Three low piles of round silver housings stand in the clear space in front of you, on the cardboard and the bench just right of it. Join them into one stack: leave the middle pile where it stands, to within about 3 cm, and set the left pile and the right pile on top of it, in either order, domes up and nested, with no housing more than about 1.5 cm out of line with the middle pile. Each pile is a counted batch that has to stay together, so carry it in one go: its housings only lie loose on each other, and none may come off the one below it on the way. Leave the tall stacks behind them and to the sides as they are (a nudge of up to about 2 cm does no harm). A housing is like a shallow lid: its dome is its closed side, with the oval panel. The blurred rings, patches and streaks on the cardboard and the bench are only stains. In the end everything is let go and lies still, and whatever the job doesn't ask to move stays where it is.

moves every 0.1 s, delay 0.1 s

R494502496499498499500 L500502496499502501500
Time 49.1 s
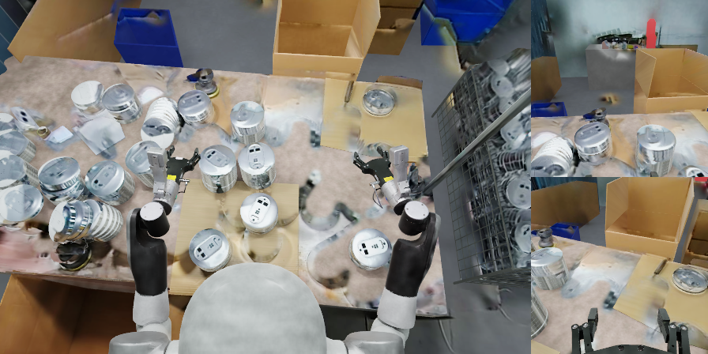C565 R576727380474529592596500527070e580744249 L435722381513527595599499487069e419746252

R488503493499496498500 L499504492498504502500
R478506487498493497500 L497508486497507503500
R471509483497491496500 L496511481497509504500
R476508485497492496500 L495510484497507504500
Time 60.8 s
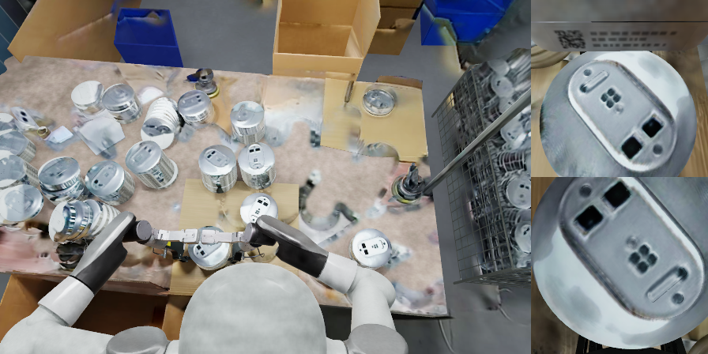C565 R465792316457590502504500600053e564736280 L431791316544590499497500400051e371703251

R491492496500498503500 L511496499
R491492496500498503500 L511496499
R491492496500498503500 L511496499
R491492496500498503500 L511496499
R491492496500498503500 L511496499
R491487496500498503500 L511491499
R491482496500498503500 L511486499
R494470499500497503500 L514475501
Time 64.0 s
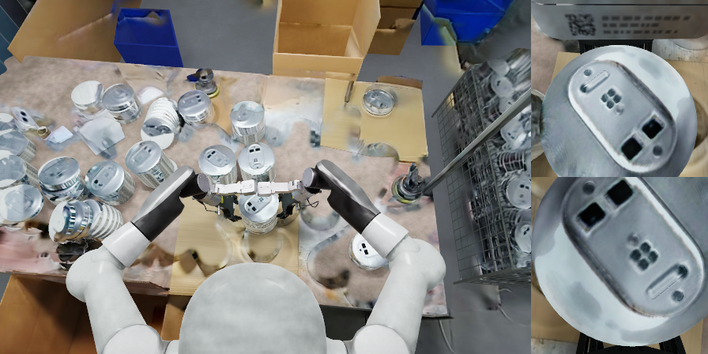C565 R507779351457590498495500600051e586708292 L473779349544590501505499400051e396708287

R497501498500499501514 L502500501
R499502499500500500500 L499500502501500500500
R499501499500500500496
R502498499e503492502 L497499501501500500508
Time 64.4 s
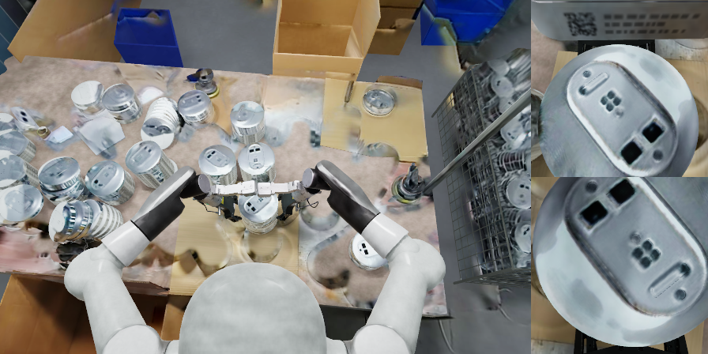C565 R507780351456590498495500600062e586708292 L473780349544590502505500400051e396707288

R505497499e505491501 L494498501500500500508
R507496499500499500504 L493497500500500500506
R504497500500500500506 L496498500
R501498500500500500505
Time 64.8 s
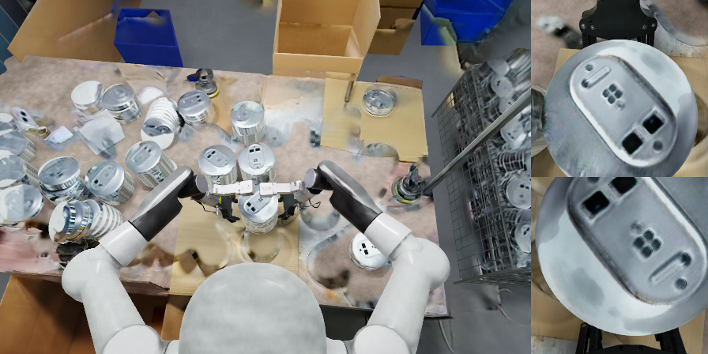C565 R509780351456590498495500600055e588706292 L471779349544590502505500400058e395707287

R499498500
R499498500
R500498500
R500498500
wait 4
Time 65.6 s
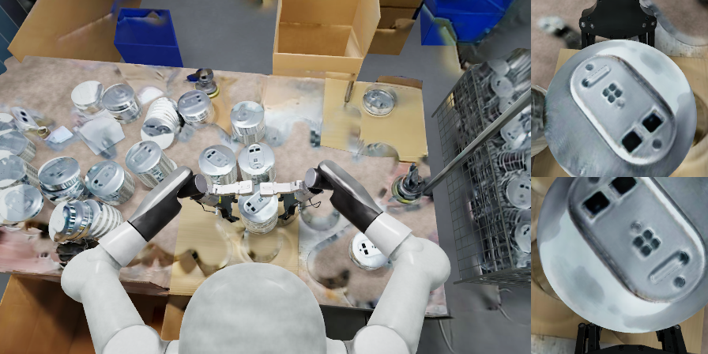C565 R509779351456590498495500600057e588706292 L471779349544590503505500400058e395706287

R506497501500500503511 L495493499500500497511
R512494501499500506511 L490486499500500494511
R514492501499501504508 L488476500500499496507
R512491501 L493468499
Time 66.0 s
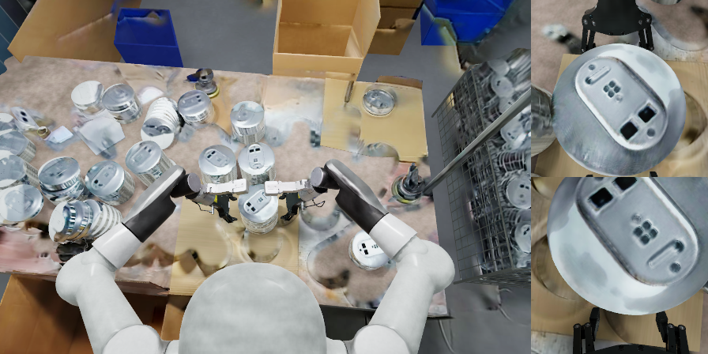C565 R510778351452588497494500600066e590706291 L470776349548588502505500400068e392706285

R507491500 L498468501
R509490500 L503468500
R511490498 L507466498e496480505
R512489498e512487496 L510464499e497478507
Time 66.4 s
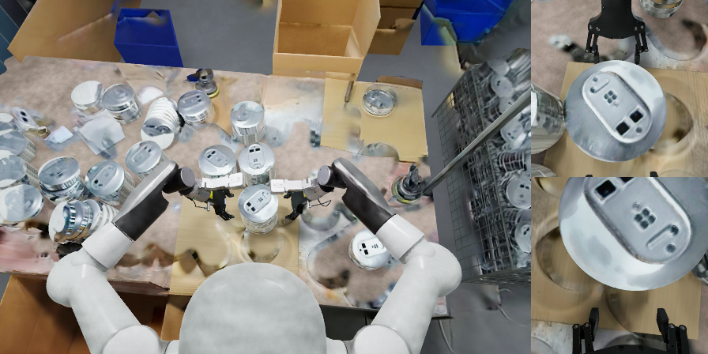C565 R515774350451587497494500600068e594703289 L469763348549587502505499400069e389701285

R521492494e517486491 L517474497
R531494492 L528483492
R534496491 L534486490
R534498489500501501500 L535490491501502499500
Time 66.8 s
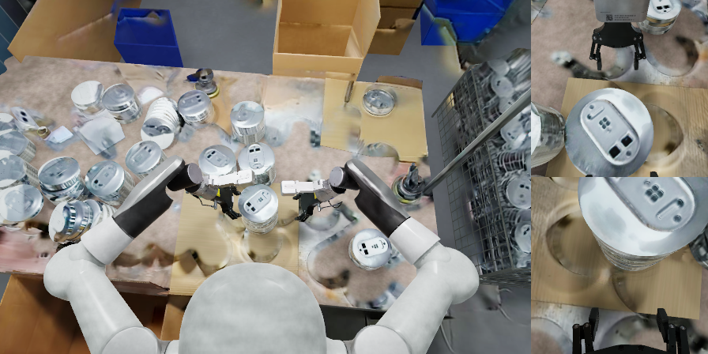C565 R524771348451587497495500600068e600699285 L477753345548587502506499400069e391696288

R535500488 L536495491501503499500
R537501488500502501500 L537499489
R522500493 L523501493
R522501492 L523501492500501499500e510499507
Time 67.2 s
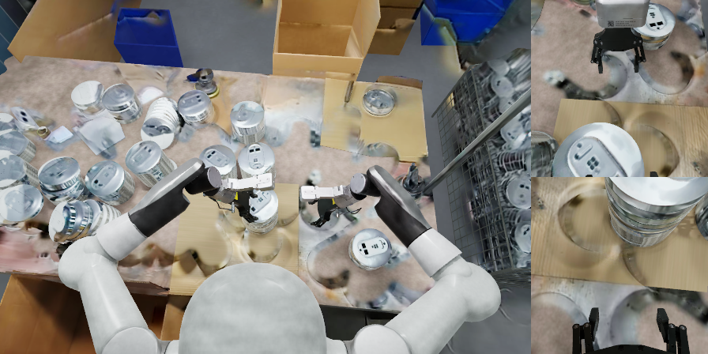C565 R537770343450587498496500600068e608697276 L490751342549587502503500400069e397698292

R527500489500501501500 L529500492500501498500e514500509
R537501488500503501500 L536500489500503499500
R523501492 L522500494
R522501492 L522501493500501499500
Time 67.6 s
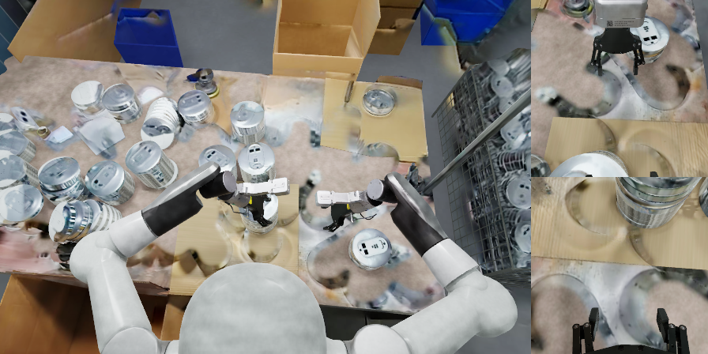C565 R547770339449586499498500600068e613694269 L501751338551586501502500400069e402699296

R527499489500501501500e510489484 L528502492500501499500
R536500487499503501500e513487479 L538501488500503498500
R523500493 L523500493
R522500493500502501500 L521500493
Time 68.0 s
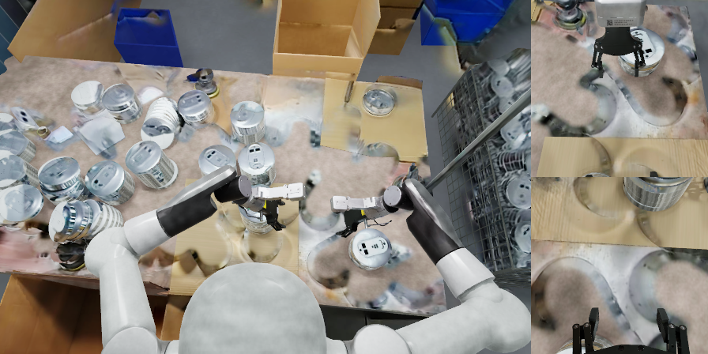C565 R557770335448585500500500600068e617691263 L512751335553585500499501400069e409701298

R528500490 L526500493500501499500
R538502487500503501500 L535500488499503498500
R537502487500503501500 L530502489e520501507
R538503486499503501500 L527504489500502499500e517500505
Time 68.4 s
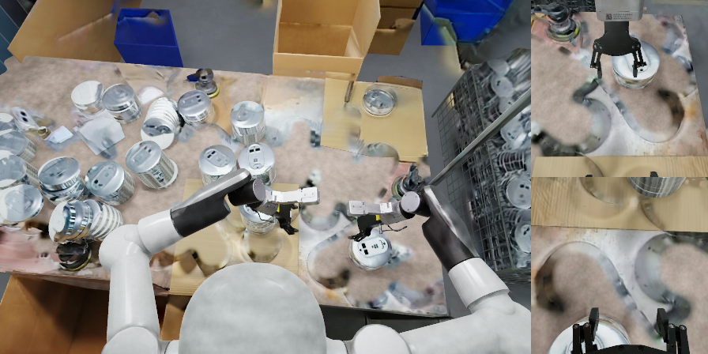C565 R568770331446584501502499600068e620688256 L523751332554584499498500400069e416703300

R537502487 L523505490501502499500
R537504487500502501500 L522510489500502499500
R536505487 L521517488499502499500
R534506487499503500500 L519519489
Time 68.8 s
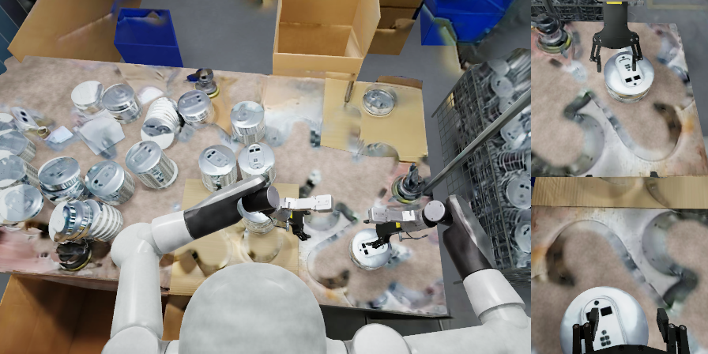C565 R582770325444583503504499600068e621686250 L532754327556583498495501400069e423705301

R527505490 L516523490500501499500
R523506491 L515527491e510509498
R522506492500501501500 L513531491e511508498
R522506492 L513530492499501500500
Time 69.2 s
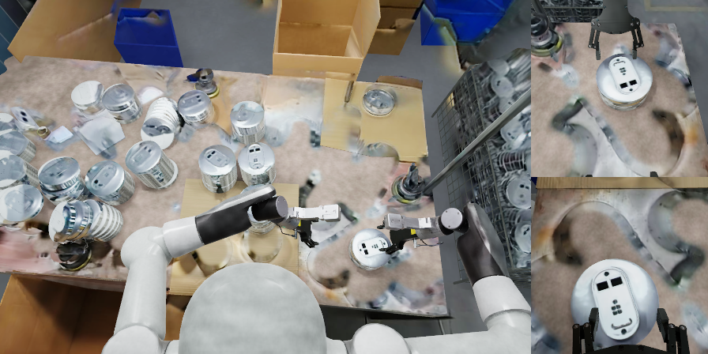C565 R591772322444583503506500600068e622685248 L538762324557582497494501400069e427709300

R521507492 L514531492
R518507493 L513532493
R517507493 L514531492
R515507494 L513528493
